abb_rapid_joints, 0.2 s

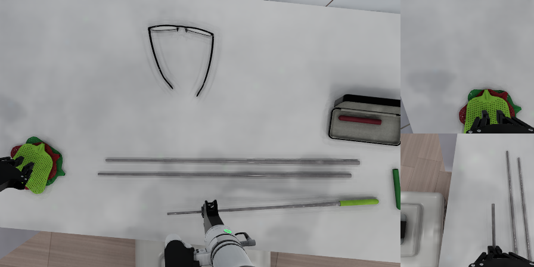R joints 50 113 -139 -94 -139 -82 168, 242 1 60, 10 19 -98, 99 2 10, 4. L joints -16 -78 105 67 111 64 -148, 342 403 59, 21 -13 -97, -50 -87 0, 19. Camera 454 -5 860, -5 2 -100, 1 -100 -2
T_ROB_R: MoveAbsJ [49.6,112.9,-138.7,-94.2,-139.4,-82.5,168.2], vmax, fine, tool0;
T_ROB_R: g_MoveTo 4.1;
T_ROB_L: MoveAbsJ [-16.0,-78.3,104.6,67.3,110.6,64.2,-148.0], vmax, fine, tool0;
T_ROB_L: g_MoveTo 19.4;

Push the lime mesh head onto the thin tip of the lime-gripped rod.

T_ROB_R: g_MoveTo 0.0;
T_ROB_L: MoveAbsJ [-21.9,-81.9,105.9,59.9,111.7,62.7,-147.0], vmax, fine, tool0;
T_ROB_L: g_MoveTo 20.5;
